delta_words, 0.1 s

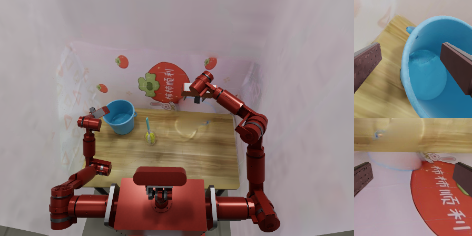R 111 873 721, -9 92 38, -100 -10 0, 94. L -446 1057 740, -3 74 68, 87 -32 38, 67. Camera 1264, 2 83 56, 100 -2 0

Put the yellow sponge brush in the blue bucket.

R right 0 tipaway 0 close 1 L left 1 up 10 near 4 tipaway 0 open 1
